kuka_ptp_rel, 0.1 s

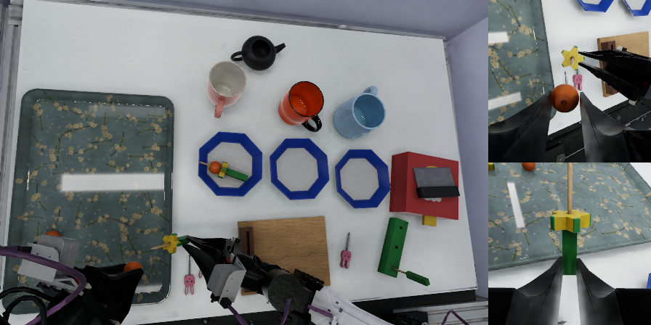R joints 64 120 52 62 -4 -17, 234 175 77, 37 92 -11, 90 -33 27, 13. L joints 25 51 49 -55 45 5, 210 276 182, 65 -48 -59, -12 -83 54, 28. Camera 300 200 708, 15 -21 -97, -2 -98 21

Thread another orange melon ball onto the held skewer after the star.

R: GRIP(0.0)
L: PTP_REL {A1 0.16, A2 -0.17, A3 -0.15, A4 0.07, A5 0.09, A6 0.07}
L: GRIP(16.2)
